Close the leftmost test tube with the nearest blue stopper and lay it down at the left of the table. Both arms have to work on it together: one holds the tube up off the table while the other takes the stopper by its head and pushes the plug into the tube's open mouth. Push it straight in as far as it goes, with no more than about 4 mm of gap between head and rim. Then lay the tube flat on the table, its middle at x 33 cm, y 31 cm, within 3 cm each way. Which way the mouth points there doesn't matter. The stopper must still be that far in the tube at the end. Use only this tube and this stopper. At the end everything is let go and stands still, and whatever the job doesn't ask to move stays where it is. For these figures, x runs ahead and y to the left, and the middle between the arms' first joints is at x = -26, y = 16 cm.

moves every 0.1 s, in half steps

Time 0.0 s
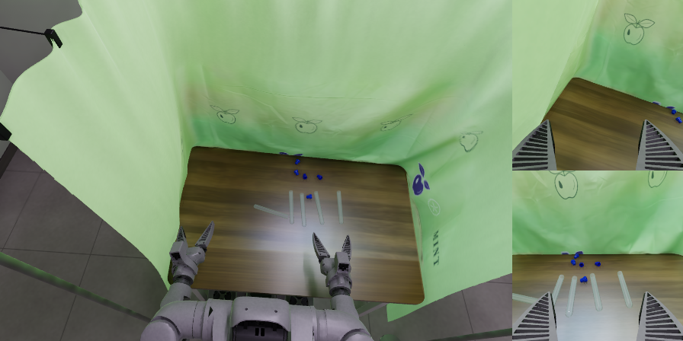C558 R572787357506534594600500493118e540750198 L443792370505534594597475504119e446752205

R498504507497492503460 L521506508496506496460
R497508514494486503460 L542512516492512494460
R493506525493480504460 L561510528490516493460e447566546
R492506529494478505460 L568510532490518490460e441578560
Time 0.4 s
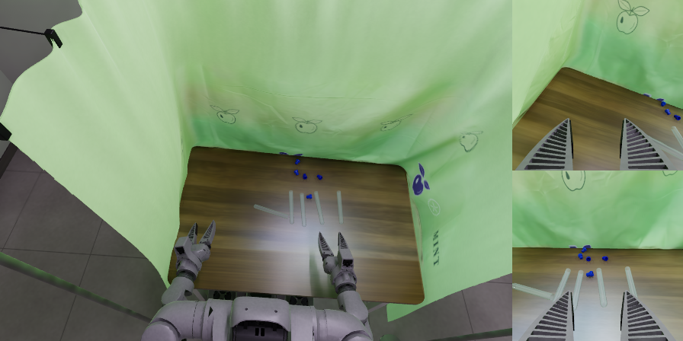C558 R572790359496538592600503504056e546759203 L452796373514539591595470499057e442760211

R493504534494476505468 L571510532490520493468
R495502524497484503491e556556543 L543504523496514496490
R495502524497486503500e559548543 L544502524496512496500
R495510524493482504500 L560512526493516493500e472556570
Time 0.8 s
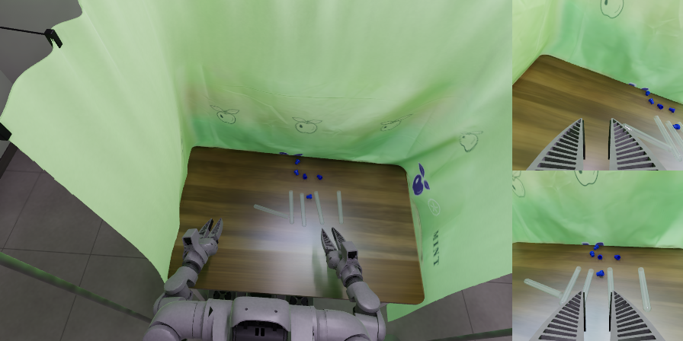C558 R571791363485541590599506514034e555770211 L461798377523543587594466492034e438771220

R495510530493478504500 L568510532493518493500e469562587
R498502524497486503500 L539508521496512498500
R499502523497486503500 L542506521497512497500
R495508524494482505500 L556514525494514497500
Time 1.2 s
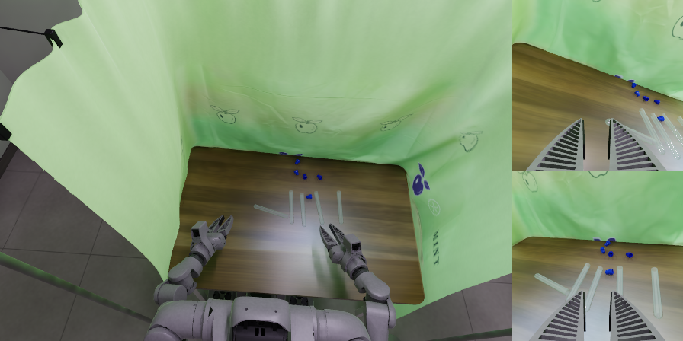C558 R570793368471544585596510527034e569779223 L474801381535546582591461483034e433781235

R498510530494480505500 L570514531493516496500e479540583
R499504523497486503500 L544504524497510497500e470520556
R501504524496488501500 L537510523497510500500
R496506525493484504500 L556514525497514500500
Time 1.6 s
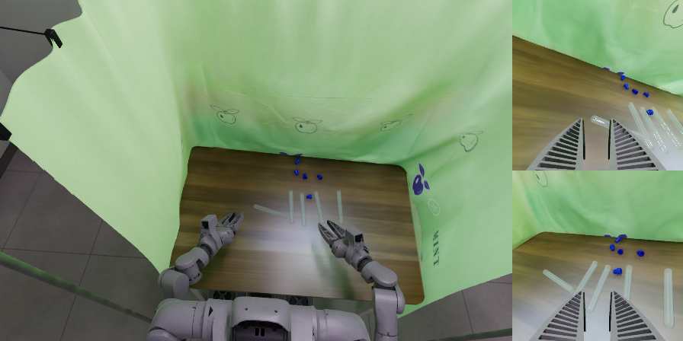C558 R569795373461546579592515537034e580782233 L485803386543548577588459476034e430786247

R498508530493482504500e577496559 L568514529497516497500e480520573
R502502523497488503500e555492536 L542508521499510499500e471508549
R502504523496488501500 L537508523500510503500
R492506527491484503500 L556512525498512504500
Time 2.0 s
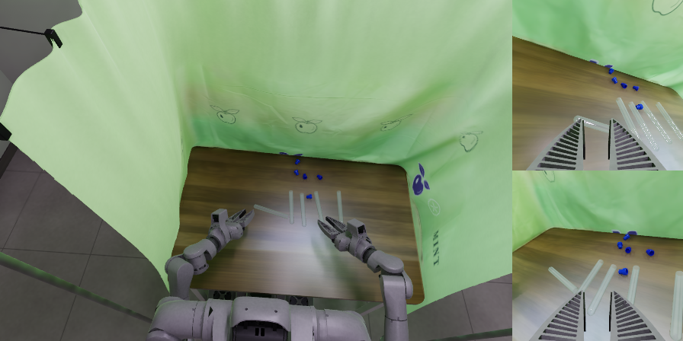C558 R569796377452549573587519545034e591781242 L496806390550549572585458469034e427788258

R493510531490484504500 L565514529498514504500
R496504523494490503500 L539508524500508503500e471500554
R496504523493490501500e548480546 L536508524501508504500e463496557
R492508527487486501500e559472560 L550514527501512510500
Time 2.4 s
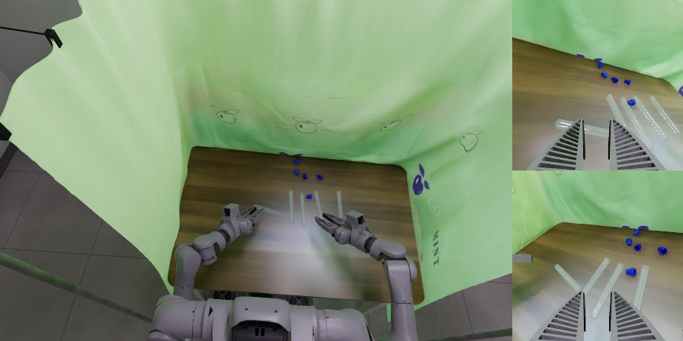C558 R567798382445552565583524551034e599779253 L507808393554551567584460463034e424789270

R502510534487484498500 L563514532501514510500
R502502526493490498500 L537506525501508507500e482494560
R500500527492490497500 L534508525502508511500e479490566
R493508528483486497500 L550514527504512516500
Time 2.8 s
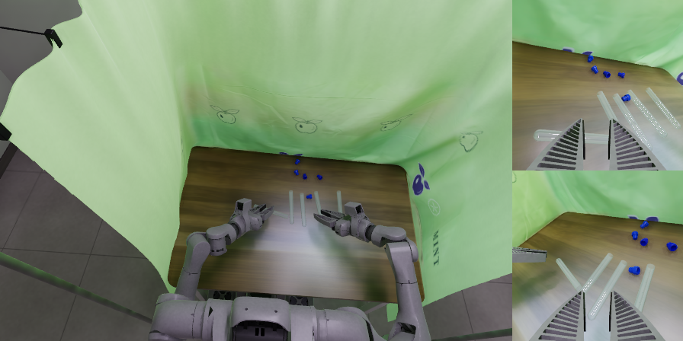C558 R566801387440557555578528556034e608774265 L518811397556554563583465456034e423789284

R500504538482486495500 L563510532505514517500
R507492531492492497500e539456557 L533504527502506511500
R506492536490492493500e539446565 L536504527504508516500e501478581
R503508538482488487500 L554512526505514526500e510468608
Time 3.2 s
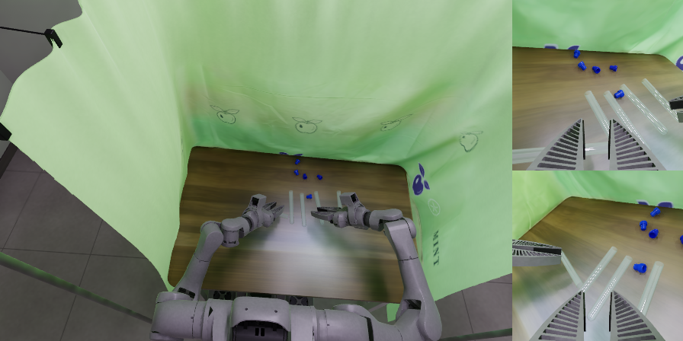C558 R564805392437565542574533559034e614765279 L529814400555560559582475448034e427786299

R514492542488492487500 L534506531505510523500
R515478549492494486500 L530498529506512524500
R504496540484490482500 L543506520506518530500e539460595
R505488550485488481500e499432610 L540502523504518534500e529438613
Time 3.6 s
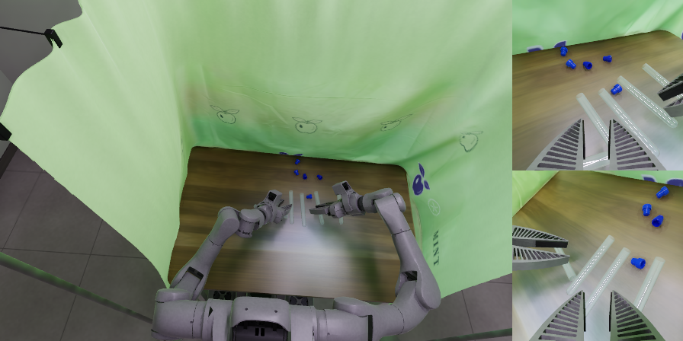C558 R563809396441575530573533560034e616758295 L536817403550567556580490440034e432781315

R508474558489488480500e492430606 L529498525506518536500
R512470557491490478500 L514496530507518537500
R502472552492488480500 L512496524506518536500
R496478545494486479500 L503494527504518534500
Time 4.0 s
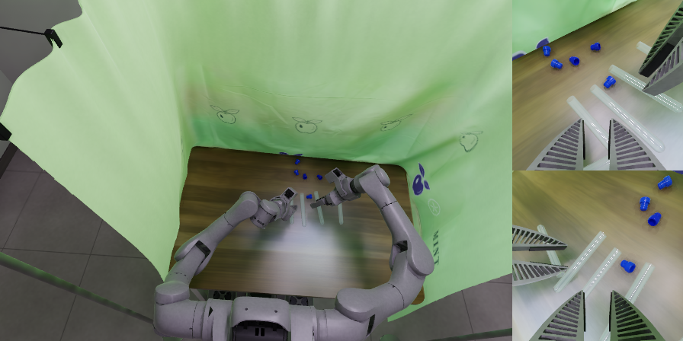C558 R564810404453587515572528564034e612745316 L542820404538578549569512428034e438763338

R493482542494484479500 L501492524503520533500e522376591
R493484539495484480500e466434570 L495490524503520533500e528364583
R493484539497482479500e464434564 L489480535505518531500
R498480542499480479500 L494482522500522530500
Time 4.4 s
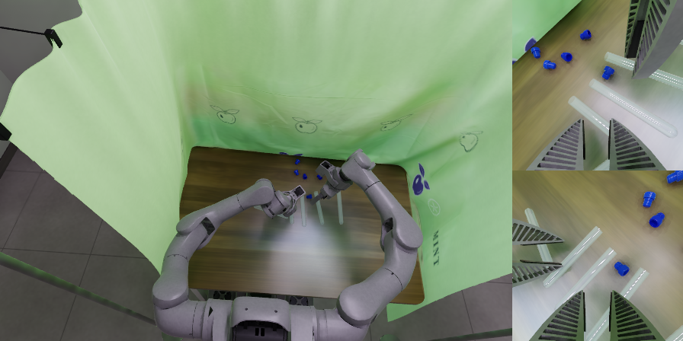C558 R563812409466594504568521571034e605735328 L541821406526586544552525419034e445740352

R493486537498478480500 L496490504498526530500e554366540
R493494531498476480500 L490484510496526528500
R492496529499476482500e452454542 L491476517496526525500
R493498525499474482500e455456537 L487480512496528525500
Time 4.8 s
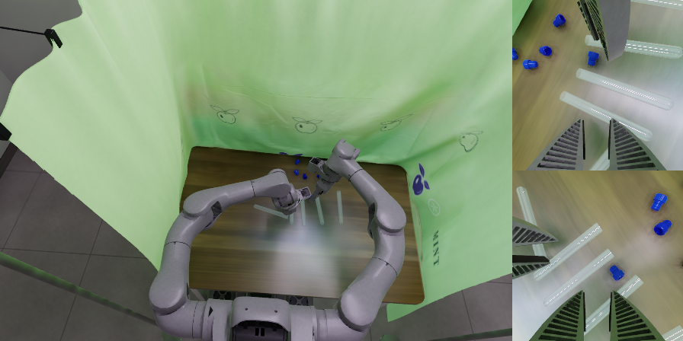C558 R562814412480598496558515580034e595729337 L538823404516593535530529409034e456717356

R497490532502472482500 L486482505494528522500
R495496527501470483500 L483484502492530521500
R495504521498468483500 L482488498491532519500e556402475
R497506517499466484500e457478521 L483486497488532517500e552408471
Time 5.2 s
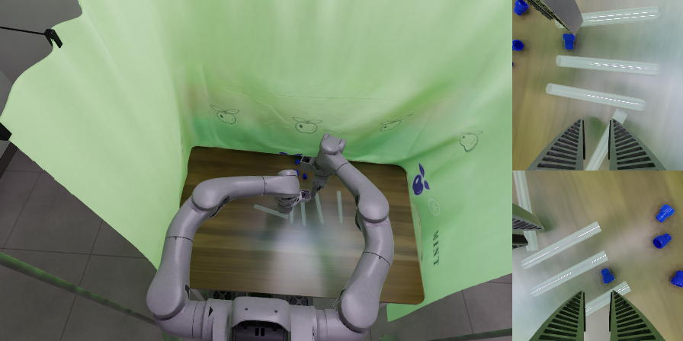C558 R562816415493599492542510590034e587725342 L532824401507597523505523403034e466700354

R497504517499466487500e464476517 L487476507490532512500
R498498524502464487500 L483482499488534511500
R495500518500464489500 L479490495487532509500
R497502508499478493500 L487492498491522505500
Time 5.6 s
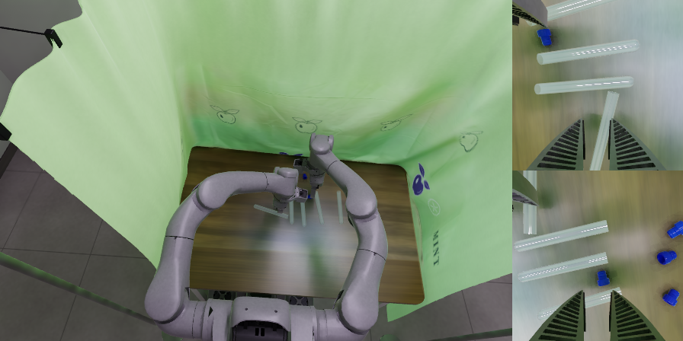C558 R561817417502600492522508597034e582723344 L528823400503599514484514402034e471691350

R500502508499482493500 L492494500491516503500
R504506507499480493500e486482505 L487498495491516503500
R501506504499480496500e488478505 L486498497491516503500
R498492515502484496500 L487498498494514503500
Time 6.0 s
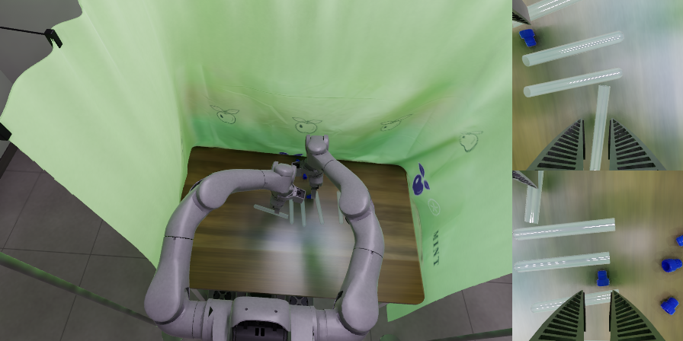C558 R562818417507599491509508599034e580721345 L525823399502600507472507404034e471690350

R498494510502490496500 L492498500496510501500
R501500504500490497500 L492498500496510501500
R503502503500488497500 L489500500496510501500
R504502504500488497500e493482504 L489500500496510501500
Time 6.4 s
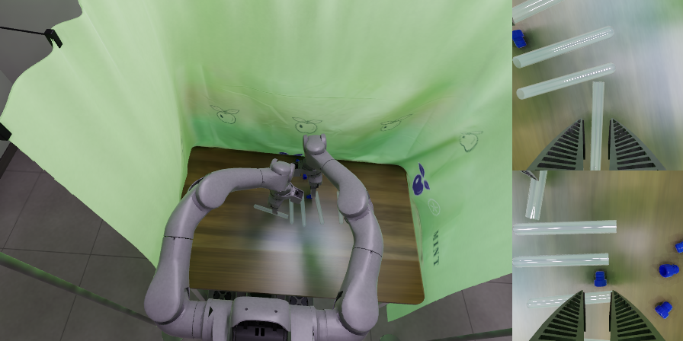C558 R562819417510599491502509600034e579720345 L524823398502600503465503406034e471689350

R501502504500490497500e493480504 L492498500496508501500
R497492511503494497500 L496498501
R497494506 L498498504
R501498501
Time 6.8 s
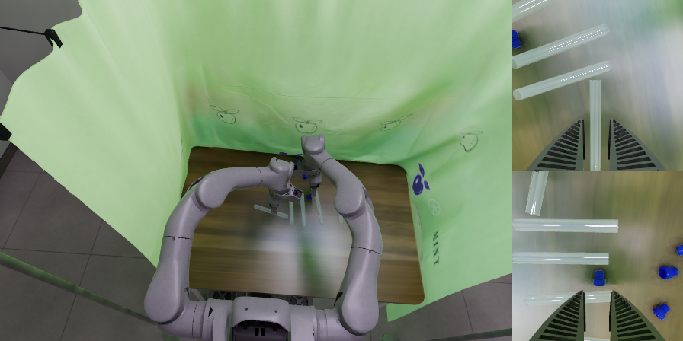C558 R562819418511599492499508600034e578718346 L523823398502600501463502407034e471689350

R501500501
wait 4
R500504500 L500504500
R500508500500500503500 L500508500
R499512499 L500512500500500503500
R500514497 L501514499
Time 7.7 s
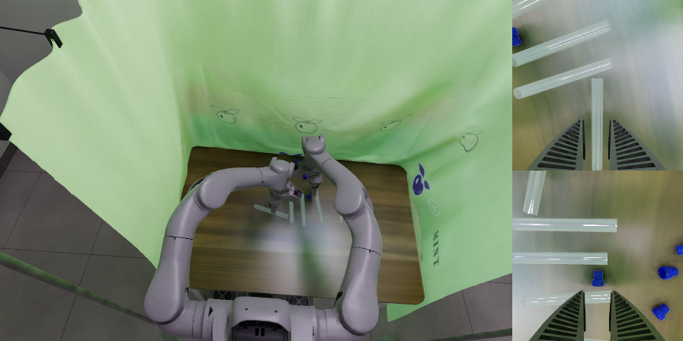C558 R562820418511599493499508600034e578718346 L523824399501600502463502407034e472690350

R497510497 L503510497
R497510497498500504500 L500510497500500503500
R496512498e500492500 L500512500
R496514498500502506500e500490500 L500514497500500503500
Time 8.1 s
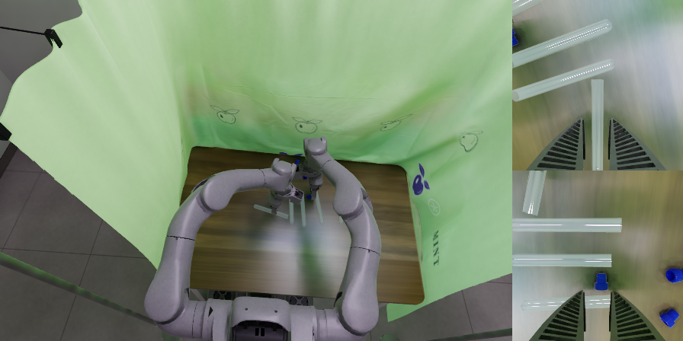C558 R562823417508599491500509600034e578719346 L523825399499600502463502407034e474692349

R497502508 L500512497
R498504504 L500510497500500503500
R500508500500500503500 L499512499
R499512499500500506500 L500514497501500504500
